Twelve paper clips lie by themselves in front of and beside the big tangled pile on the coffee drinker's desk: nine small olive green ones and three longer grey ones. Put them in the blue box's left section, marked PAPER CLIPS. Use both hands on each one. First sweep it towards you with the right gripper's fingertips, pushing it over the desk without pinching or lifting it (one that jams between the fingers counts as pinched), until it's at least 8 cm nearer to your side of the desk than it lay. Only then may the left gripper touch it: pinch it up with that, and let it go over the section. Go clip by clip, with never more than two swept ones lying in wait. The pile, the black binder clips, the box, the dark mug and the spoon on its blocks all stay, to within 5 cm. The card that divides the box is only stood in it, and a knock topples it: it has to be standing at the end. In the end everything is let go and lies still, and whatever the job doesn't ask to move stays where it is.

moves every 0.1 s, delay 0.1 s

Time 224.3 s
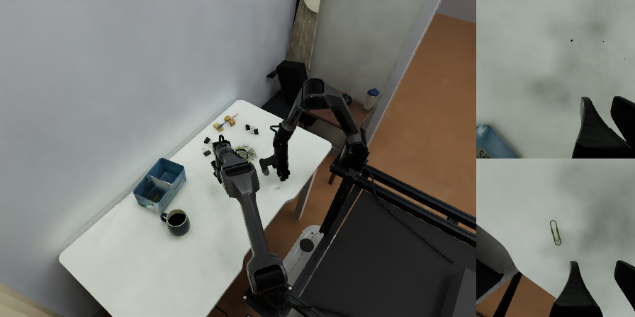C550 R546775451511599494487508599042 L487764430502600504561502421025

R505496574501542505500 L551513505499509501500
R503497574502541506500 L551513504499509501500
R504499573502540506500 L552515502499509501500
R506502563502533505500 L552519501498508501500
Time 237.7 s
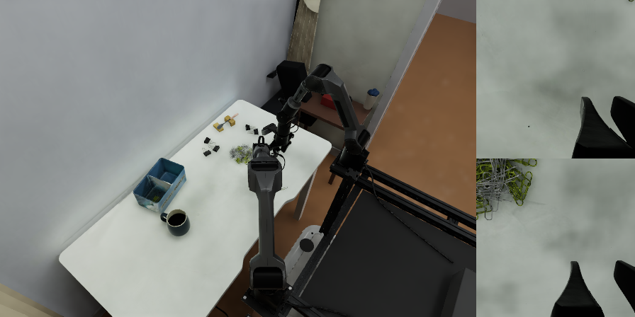C550 R546773485495600494582507557041 L523769432502600505546503411025

R497501551502541502500 L546515504499505501500
R498502552500540501500 L542514502498504501500
R499502547499535500500 L533513500497502502500
R500502543499530499500 L527512498497501502500
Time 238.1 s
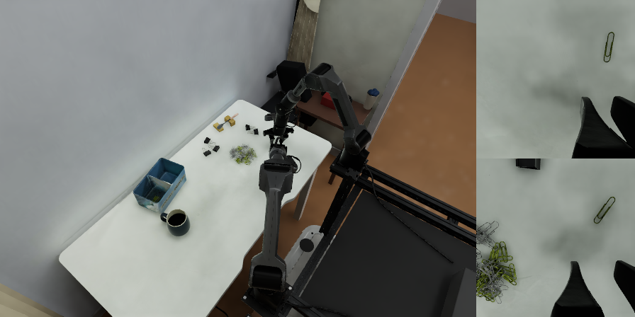C550 R544774502491600501599509515041 L538772435503600507540505409025

R501502532499521499500 L518511496497500502500
R502502523499515499500 L513510495497500502500
R503501512499508500500 L506508495497500502500
R503501505499504500500 L502507495497500502500
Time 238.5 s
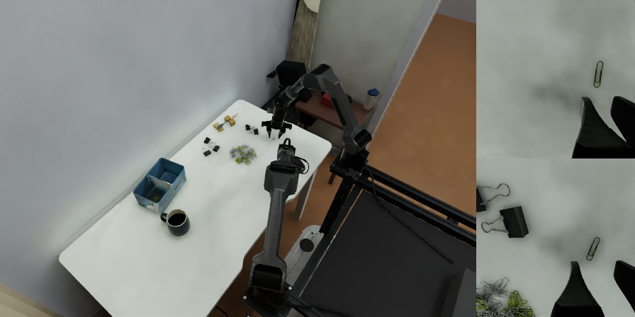C550 R543775513492600503599508491041 L545774436503600507540505408025

R502500502 L499506495497500502500
L498507495497500502500
L498507495497500502500
L498507495497500502500
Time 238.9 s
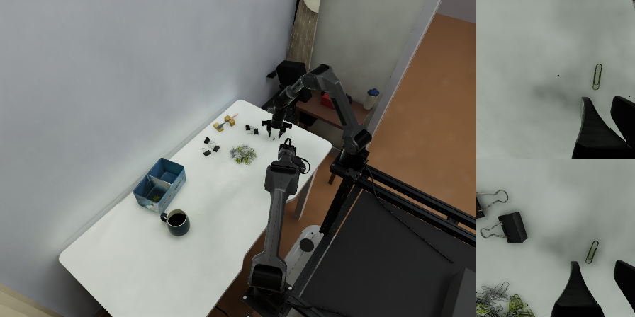C550 R544775514492600502599508490041 L546774436503600506540505408025

L499505495497500502500
L500503497
hold
hold
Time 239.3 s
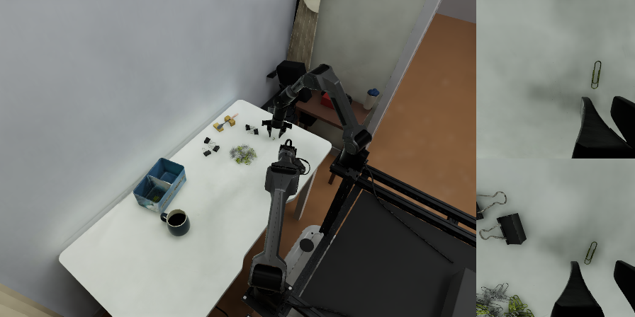C550 R544775514492600502599508489041 L545775435501600504540503408025

hold
hold
L502502501
L505504502
L509508504
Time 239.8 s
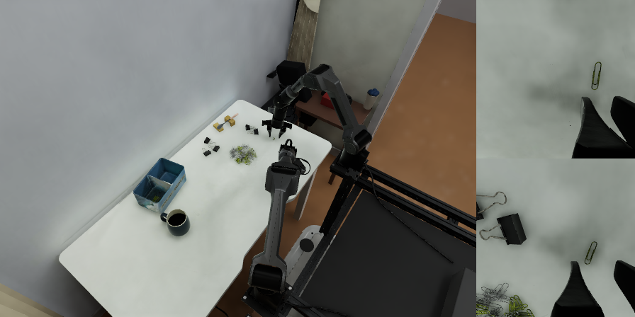C550 R544775514492600502599508489041 L545775435501600504540503408025

L512510505500499500500
L510513504
L507514502
L503512501
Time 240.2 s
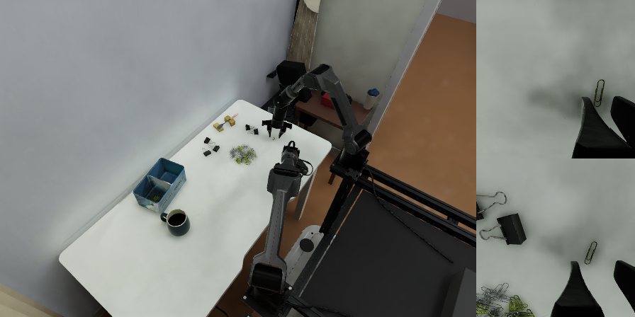C550 R544775514492600502599508489041 L549779436501600504540503409025

L501510501
L501505501
L500505500
L500505499500500499475
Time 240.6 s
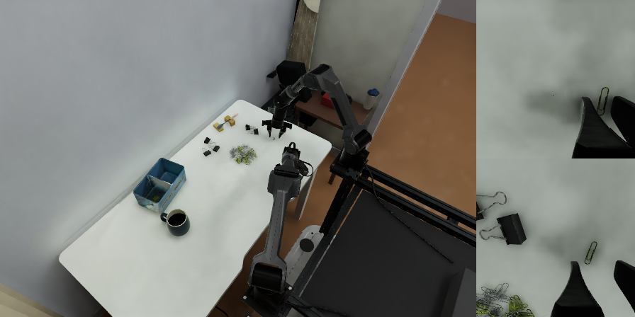C550 R544775514492600502599508489041 L549781437501600504541503409025

L500505499500500499475
L499497498500500500489
L498490496499500500495
L489483495499499500495
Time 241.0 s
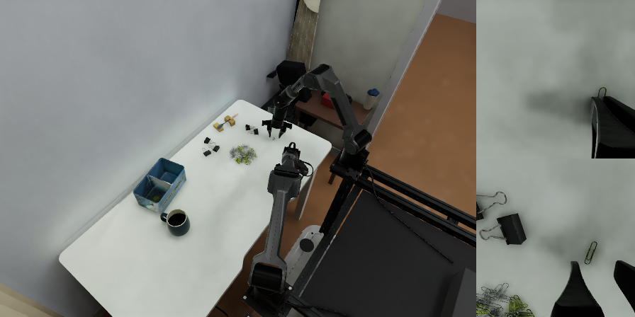C550 R544775514492600502599508489041 L549781437501600504541503409005

L480475495500498500495
L461473494501496500495
L445475494502493499495
L429478493503491499495
